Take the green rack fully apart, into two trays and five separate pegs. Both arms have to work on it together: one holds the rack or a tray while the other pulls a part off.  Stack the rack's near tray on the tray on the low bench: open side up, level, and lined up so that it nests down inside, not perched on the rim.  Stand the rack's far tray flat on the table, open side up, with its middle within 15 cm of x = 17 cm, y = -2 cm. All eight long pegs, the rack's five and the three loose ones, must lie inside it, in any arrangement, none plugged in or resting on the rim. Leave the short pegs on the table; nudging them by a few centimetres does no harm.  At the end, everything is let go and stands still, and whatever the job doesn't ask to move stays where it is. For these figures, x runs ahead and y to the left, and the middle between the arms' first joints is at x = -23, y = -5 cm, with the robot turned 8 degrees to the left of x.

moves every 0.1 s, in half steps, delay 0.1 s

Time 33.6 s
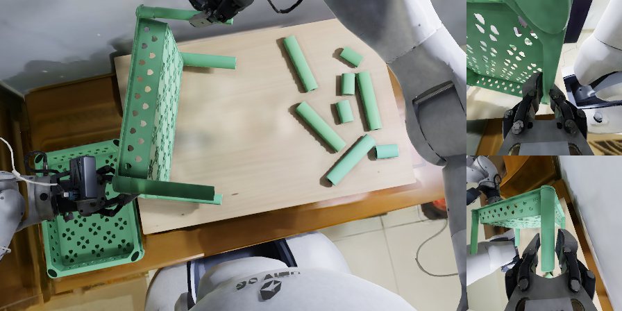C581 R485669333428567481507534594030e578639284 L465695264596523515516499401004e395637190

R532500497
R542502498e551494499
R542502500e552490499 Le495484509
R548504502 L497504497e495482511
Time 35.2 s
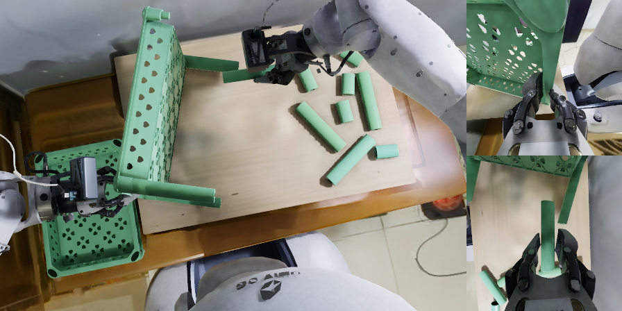C581 R513714323435575487482501598030e605654273 L465695264596523515515499401004e393632194

R512562487 Le498488508
R508550494 Le497486510
R506548494
R504530495e496494505
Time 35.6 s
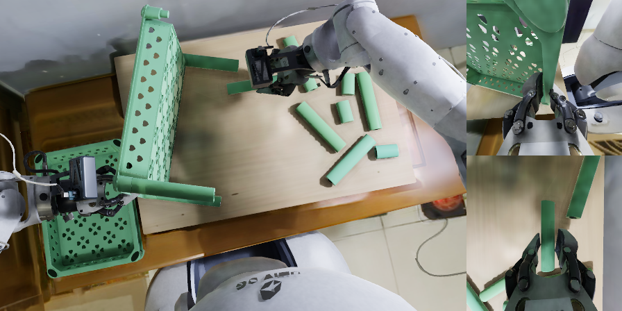C581 R514723322435575487481500598030e605657271 L465695264596523515516500401004e393631195

R504516495e500490506
R506506502
R504504501
R504504501
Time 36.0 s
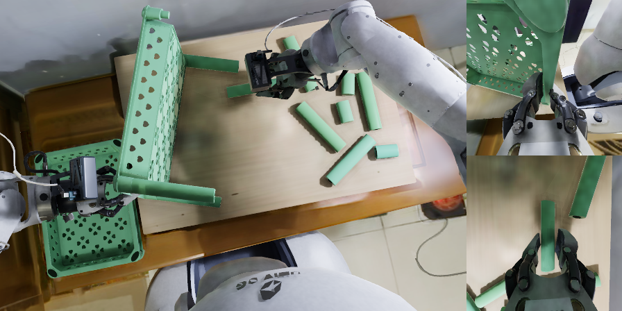C581 R514725321435575487481501598030e604656272 L465695264596523515515500401004e393631195

R504504501
R504504499
R502504499
R502504499
R502504499
R502504499
R502504499
R502504499
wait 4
R500502500500498500517
R500502500500498500517
R500500500500500500514
Re505478512
